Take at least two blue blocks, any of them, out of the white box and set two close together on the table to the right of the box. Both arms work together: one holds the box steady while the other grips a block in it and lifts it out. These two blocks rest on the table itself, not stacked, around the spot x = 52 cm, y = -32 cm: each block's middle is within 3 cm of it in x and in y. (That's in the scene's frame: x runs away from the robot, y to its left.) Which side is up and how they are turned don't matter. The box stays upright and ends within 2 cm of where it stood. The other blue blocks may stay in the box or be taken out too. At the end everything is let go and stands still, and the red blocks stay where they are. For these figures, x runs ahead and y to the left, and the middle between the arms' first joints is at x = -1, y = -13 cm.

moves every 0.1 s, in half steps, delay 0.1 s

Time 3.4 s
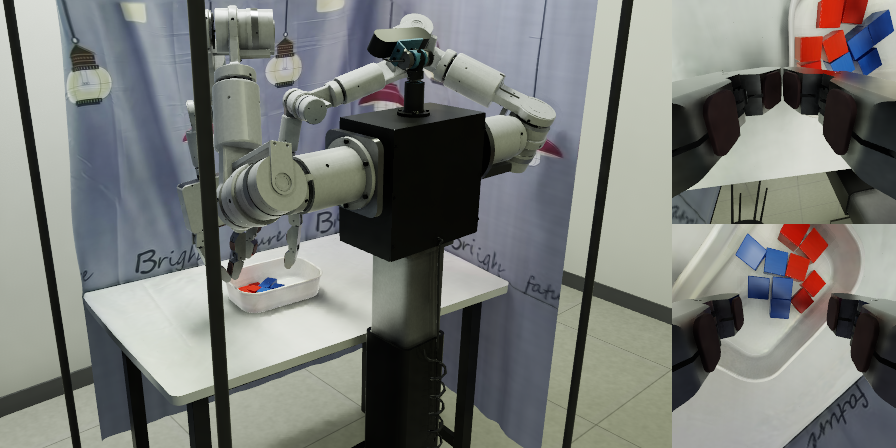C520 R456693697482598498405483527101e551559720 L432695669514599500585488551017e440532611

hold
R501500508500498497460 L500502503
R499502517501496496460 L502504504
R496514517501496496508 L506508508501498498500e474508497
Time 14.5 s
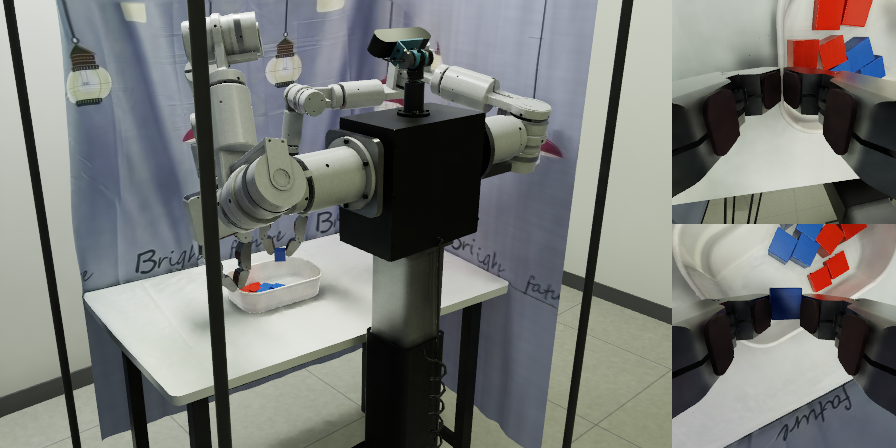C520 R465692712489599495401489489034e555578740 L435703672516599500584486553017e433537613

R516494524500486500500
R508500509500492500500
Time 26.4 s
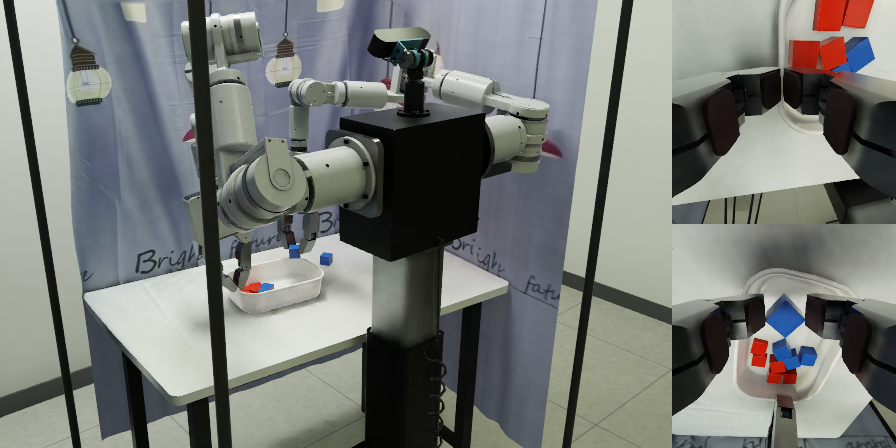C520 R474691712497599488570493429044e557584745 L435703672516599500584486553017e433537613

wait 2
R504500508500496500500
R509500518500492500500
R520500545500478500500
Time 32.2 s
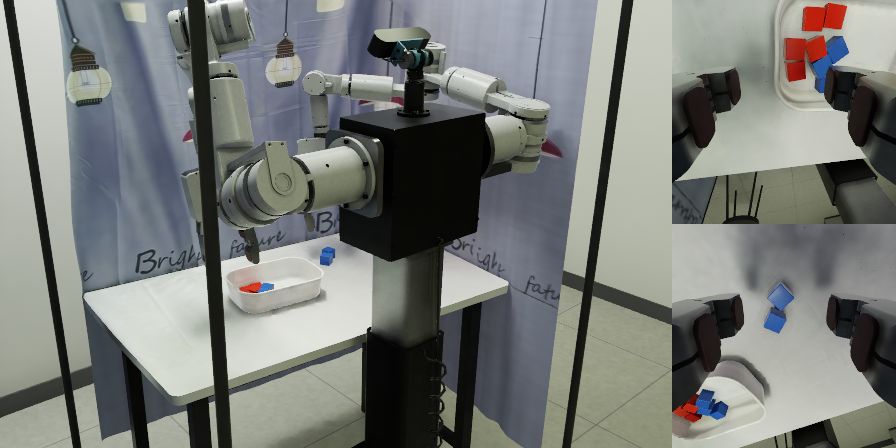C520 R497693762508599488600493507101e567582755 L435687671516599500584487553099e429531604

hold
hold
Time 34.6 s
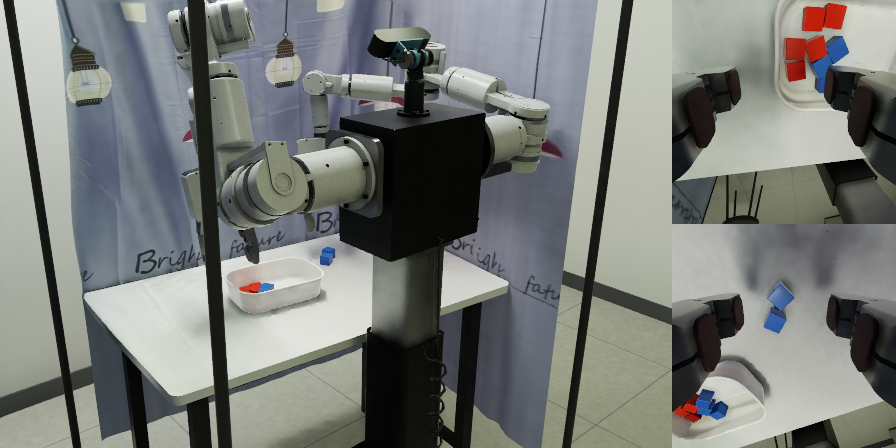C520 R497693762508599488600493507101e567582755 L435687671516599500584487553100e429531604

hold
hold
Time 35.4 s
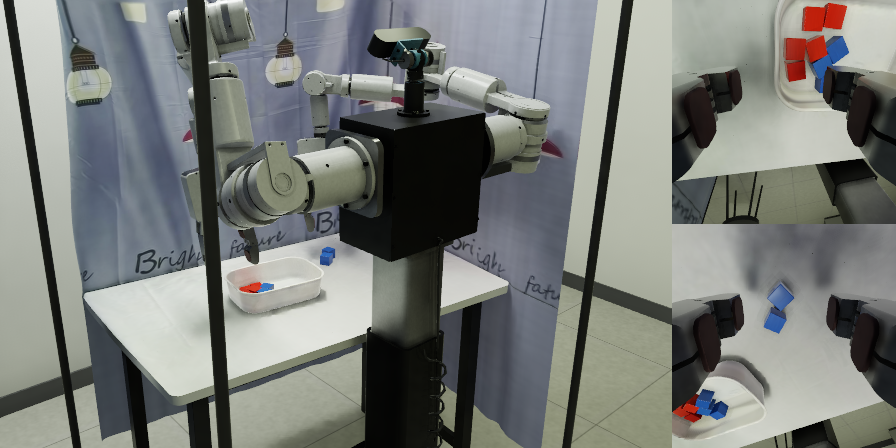C520 R497693762508599488600493507101e567582755 L435687671516599500584487553100e429531604

done
